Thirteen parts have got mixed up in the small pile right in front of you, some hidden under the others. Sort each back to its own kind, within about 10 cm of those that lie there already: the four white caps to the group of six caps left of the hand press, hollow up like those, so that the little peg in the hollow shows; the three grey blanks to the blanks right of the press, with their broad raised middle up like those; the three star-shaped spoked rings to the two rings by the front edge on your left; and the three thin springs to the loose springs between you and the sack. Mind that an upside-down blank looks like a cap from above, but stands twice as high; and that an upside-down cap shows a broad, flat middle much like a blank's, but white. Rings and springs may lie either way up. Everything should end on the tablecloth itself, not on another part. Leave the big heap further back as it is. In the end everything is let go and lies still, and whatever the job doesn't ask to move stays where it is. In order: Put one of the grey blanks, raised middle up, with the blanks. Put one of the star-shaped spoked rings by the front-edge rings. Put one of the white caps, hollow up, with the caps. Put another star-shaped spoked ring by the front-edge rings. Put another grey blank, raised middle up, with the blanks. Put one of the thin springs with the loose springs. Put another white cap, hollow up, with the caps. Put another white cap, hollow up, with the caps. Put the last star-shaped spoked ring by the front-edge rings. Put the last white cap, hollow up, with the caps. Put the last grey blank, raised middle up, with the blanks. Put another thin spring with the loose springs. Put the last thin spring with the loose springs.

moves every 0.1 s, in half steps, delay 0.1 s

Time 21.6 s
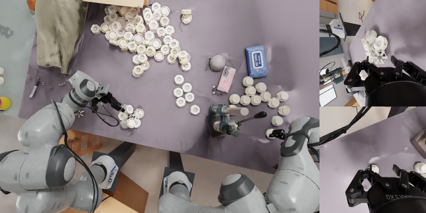C586 R645725201482596478418497557076e558615167 L427747246553569450449573546072e401607204

R386452454509486496500 L504502500501500498460
R387458455508486498500 L498494503501500498460
R385450455508486498500 L500498500501500498460
R382450461506486497500 L501498498500500500460
R381454462506488497500 L501498498500500500460
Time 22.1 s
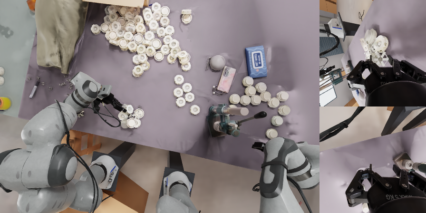C586 R615711191486598483411495545076e535593143 L428748246553569450449573546061e402607204

R379458469508488498500 L500476500
R379458473509486496500 L500454500
R376462478506486497500 L500428500
R372464485506486497500 L498420496
R373472502508486498500 L498440496
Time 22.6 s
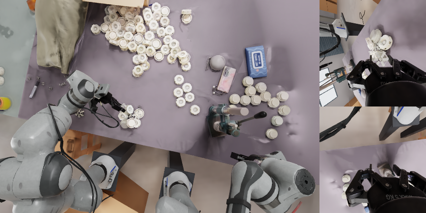C586 R586702186490599488406495533076e516588115 L428737247553569451449573546061e400603199

R372478513508486498500 L499460497
R377496536505486499500 L499488497
R382508558505486499500
R387522566505488499500
R386526560508488498500
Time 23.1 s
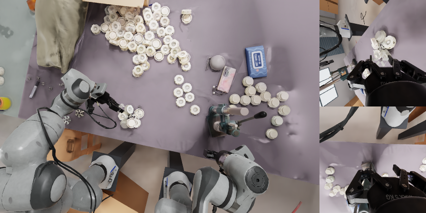C586 R552699196495600493402496517076e507593097 L428730246553569450449573546061e399600194

R383530549506488497500
R380530546506488497500
R379534540505488499500
R383538538505488499500
R399536529505490499500
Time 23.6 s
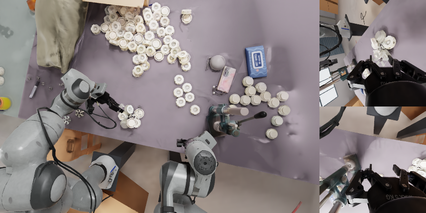C586 R524707206499600498400499505076e509592099 L428730246553569450449573546061e399600194

R414528524504492498500
R444518513
R459514511502498501500
R483506506
R495504501
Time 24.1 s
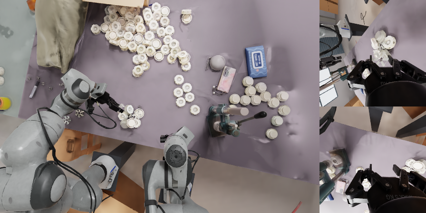C586 R507712211501600501400501499076e510590105 L428730246553569450449573546061e398599194

R500502500
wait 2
L471498506502496508490
L445496511504492516490
L405494516509488528490
L386496516509484536490
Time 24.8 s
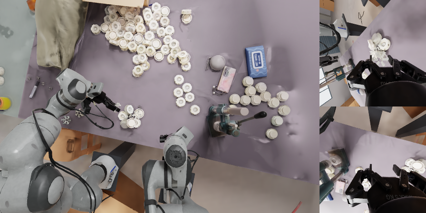C586 R507712211500600501400500499076e511590105 L417730249547576455438565545061e396598191

L373504518513482538490
L373506518514482536490
L373514518515482537490
L375514519515480537490
L377520520516478535490
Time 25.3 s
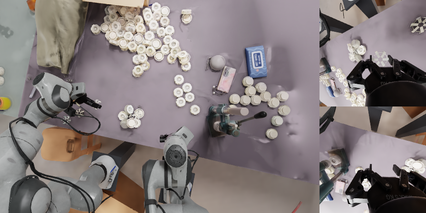C586 R507712211500600501400500499076e511590105 L383731254524593473414534538061e391594183

L374524521516478535490
L377532520519480534490
L377538520520480533490
L410564515515484523490
L441584509510490515490
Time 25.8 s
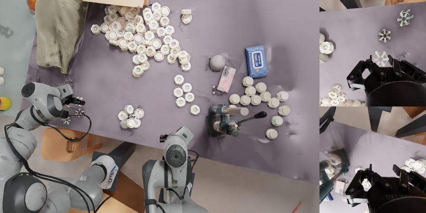C586 R507712211500600501400500499076e511590105 L352740259500600491403503523061e389595186

L480582511505496508490
L493566508
L500538504
L495528504
L500518504500500500515
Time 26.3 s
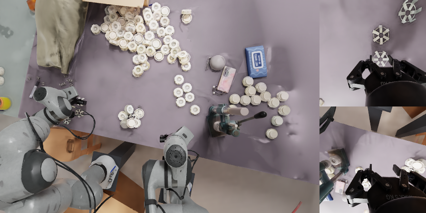C586 R507712211500600501400500499076e511590105 L350754259497600493402499521061e390602198

L501510505500500500515
L501502503501500498515
L499502502501500498509
hold
hold
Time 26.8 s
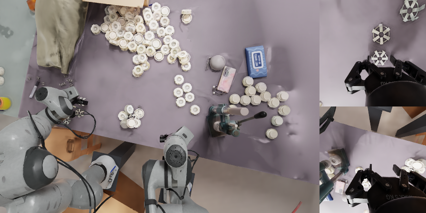C586 R507712211500600501400500499076e511590105 L349756260497600493402499522076e389603199

hold
hold
hold
hold
hold
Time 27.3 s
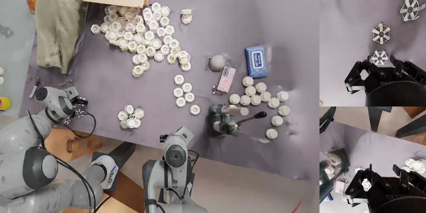C586 R507712211500600501400500499076e511590105 L350756260498600493402499522076e389602198

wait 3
L500470500
L500442500
L522404490501522503500
L543390479501544505500
L584422459503548506500
L607456444501544505500
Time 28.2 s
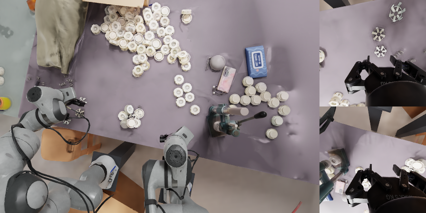C586 R507712211500600501400500499076e511590105 L358735258494600496411497546076e388593180

L621484441501542505505
L621482448503542506505
L615480450502542508505
L618484446502542508500
L619488447500542507500
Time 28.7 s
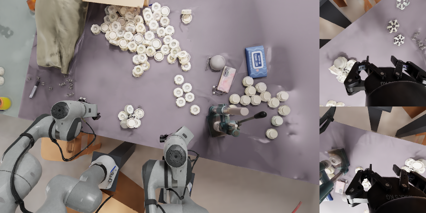C586 R507712211500600501400500499076e511590105 L387731246489599501434492575081e386588160

L619492447499542509500
L619494447499542509500
L621496448499542509500
L616500448497542510505
L614502449497540510505
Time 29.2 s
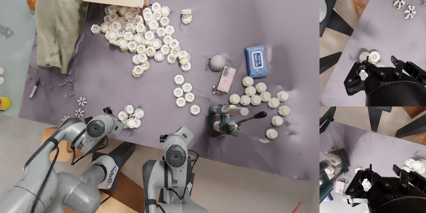C586 R507712211500600501400500499076e511590105 L419730233483598506470489595082e388587152

L599504458498534508500
L583504465498528508500
L553504478499518506500
L540502484500512504500
L516502493
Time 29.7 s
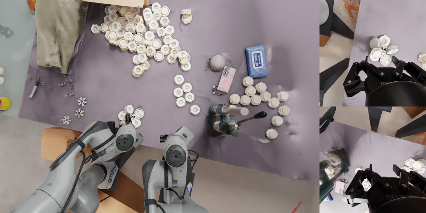C586 R507712211500600501400500499076e511590105 L441731224479597510498489599087e394587155

L504500498
hold
hold
L492522502
L488544505
L486566508
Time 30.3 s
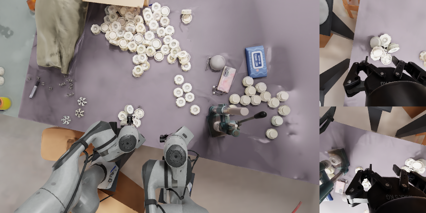C586 R507712211500600501400500499076e511590105 L440735223478597510499490599087e397588158

L488566509
L490550508
L491538507
L494528506500500500460
L495526504500500500460
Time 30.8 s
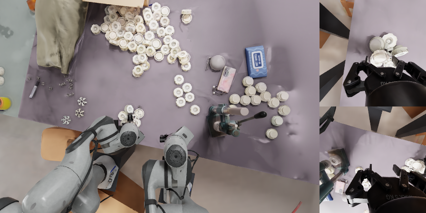C586 R507712211500600500400500499076e511590105 L438747225478597510499490599086e404590169

L498514503500500500460
L499506502502500501460
L500498500500500500460
L500500500500500500460
L500500500500500500460
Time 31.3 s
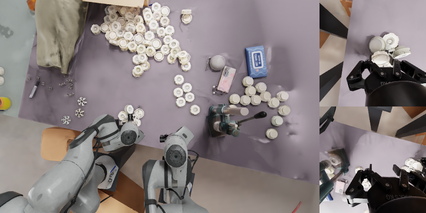C586 R507712211500600501400500499076e511590105 L438749225478597509498490599063e406591171

L500500500500500500460
L500476500
L500454500
L499428497
L497422494
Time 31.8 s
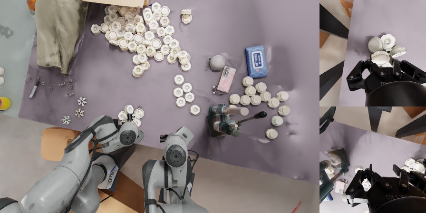C586 R507712211500600501400500499076e511590105 L438743226478597510498490599063e403590167

L499440495
L500460496
L500488496
L502498497
hold
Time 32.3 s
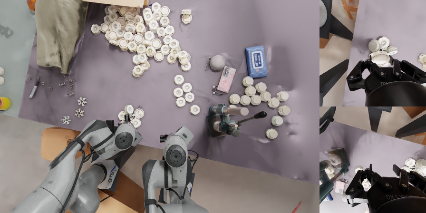C586 R507712211500600500400500499076e511590106 L437732225478597510498490599063e394587155

hold
R482484522504494509500 L506494506497490489490
R466470543507490520500 L512488512494480478490
R443454578513486533500 L515478523487470467490
R432452592517482538500 L519474523484464460490
R421452607521480543507 L526472527479462457490
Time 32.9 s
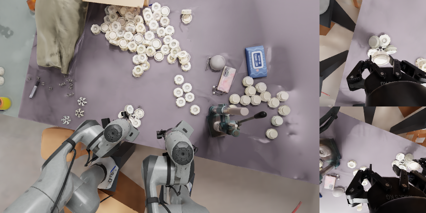C586 R498705222484598507402484490076e514589110 L440729229494600502479497598063e392587155

R420458604521480543507 L526472527476460458490
R422464609524482542507 L525472529471460462490
R422470609526484539500 L526474531470462464490
R430480596525486533500 L527476532466464464490
R442486582520488528500 L526476534463464464490
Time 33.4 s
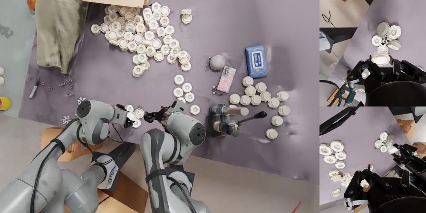C586 R478695249448583520416455468085e518587129 L446722236532593483449532580063e390588160

R462492557514492520500 L524474535461464468490
R472494539510494515500 L524474535460466469490
R488498516506498506500 L524474535455470469490
R496498507 L523476536453472470490
L522478538451474473490
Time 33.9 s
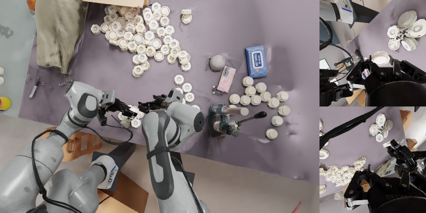C586 R470694260436573525425448459085e515588141 L453714244567566466445575537063e399592177

L523478536450476475490
L522476538447480476490
L521476540445482475490
L521478540444486476490
L522478538444488476490
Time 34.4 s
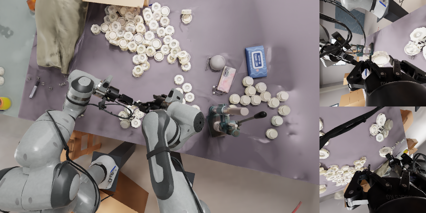C586 R470693260436573525425448459085e515588141 L458708252584532457460591490063e408603196

L522478538444492476490
L522480538443496478490
L517484533453500482490
L515486530462502485490
L510488522471502490490
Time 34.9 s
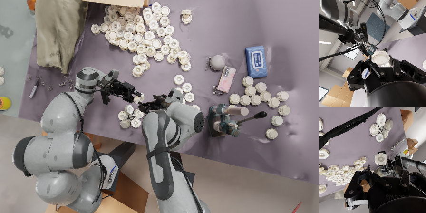C586 R470693260436573525425448459085e515588140 L464703261589492455479580444063e409619214

L506492517477502491490
L504498509489500496490
hold
hold
hold
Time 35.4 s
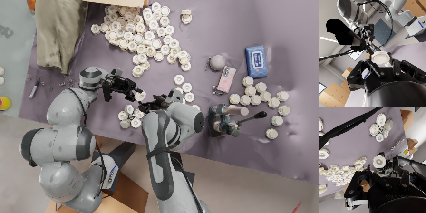C586 R470693260436573525425448459085e515588140 L465702263588484456482575437063e408624218

hold
hold
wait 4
R483522506
R466544515499500497500
R456558520
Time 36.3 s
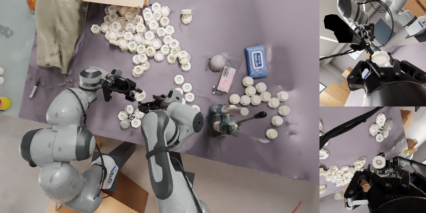C586 R468696260437573525425448459085e514589142 L465702263588484456482575436063e408624218

R458550524
R473530519501500503460
R480524514501500503460
R489514510500500500460
R494504506500500500460
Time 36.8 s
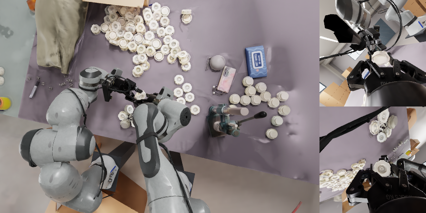C586 R460706264437574525424449460063e508591151 L465702263588484456482575436063e408624218

R498498503500500500460
R499498502500500500460
R499498502500500500460
R499500502502500501460
L498500499500500500525
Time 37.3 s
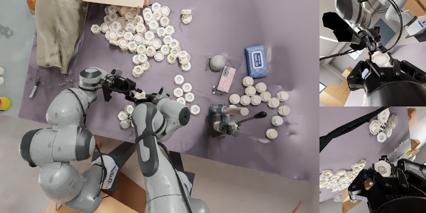C586 R460706264437574524424449460060e508591152 L465702263588484456482575436063e408624218

L498500499500500500525
L497500501500500500525
L495502504502500501518
R513494487 L469506517502500501510
R524484475 L443512529
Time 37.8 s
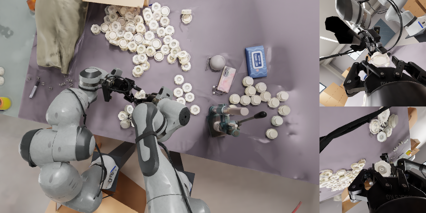C586 R460706264437574525424449459060e509591151 L464702264588484456482575437087e407625218

R529480471 L436512534
R522482474 L450510526
R510496487 L484504511
R504500493 L497502505
hold
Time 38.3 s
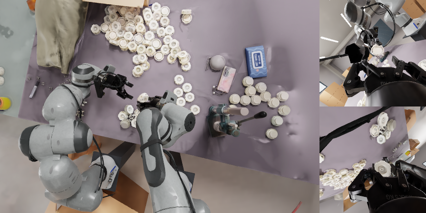C586 R465703259437574525424449459060e511590146 L454704268588484455482575437087e403629222

hold
L498502503
hold
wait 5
R514512515484504495490
R528524531470510492490
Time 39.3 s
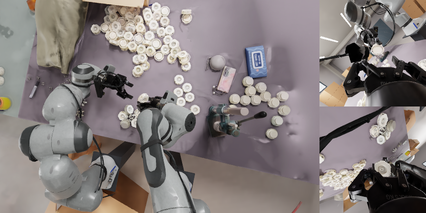C586 R465703259438574524424449461060e511590148 L453704269588484456481575437087e403628221

R549544559454516484490 L501506491512498507500
R556556570446522482490 L498512483524498514500
R559564574442524475490 L497514466540500523500
R555562572444526474490 L497516459548502526500
R553568568444528469490 L497526454553504529500
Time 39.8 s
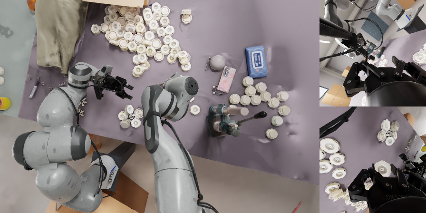C586 R480718274455589495411455505060e506603172 L453707265589508455470586458087e405618213

R551570567447528469490 L497528454553506529500
R549576566448526467490 L496530456552510530500
R543570560454524468490 L495526458550512529500
R527544541471516478490 L496516472528508519500
R517558531481510484490 L496518472528510519500
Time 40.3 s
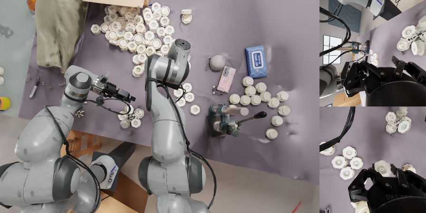C586 R493736288475590465408490538060e502631198 L452713256579547461448585498087e406601194

R515578523481512484490 L489530471539518525500
R510594518485506489490 L496532460550522534500
R501584514 L499526455545524534500
R494536506 L487532462543526534500
R491520504 L490534466540528535500
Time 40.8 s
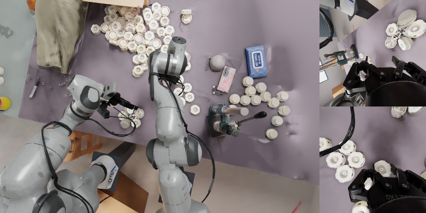C586 R496753290480589458410501543060e504652206 L450720250558576470433565535087e402593178

R495520501502500501515 L492532465539530537500
R496516502502500501515 L492532463538532538500
R494502503502500501515 L490532466532532540500
R495500501501500503510 L490532469531532539500
R495502501 L491526476524528535496
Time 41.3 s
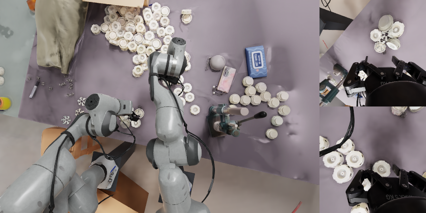C586 R495755290480589459410500543075e504652206 L448729241518598489435520573087e399589167

R495504501 L493520480518522529500
R496502500 L492514486511516520500
R497502501 L493510491510514515500
L495508492505508508500
L498504496
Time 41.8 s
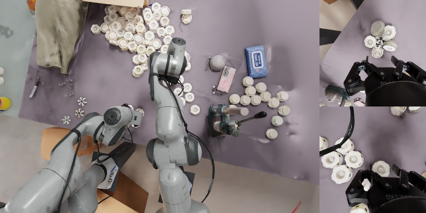C586 R495755290480589459410499543075e504652206 L447733238501600498444502582083e400589166

hold
hold
hold
hold
R501476503501500498500 L500524500
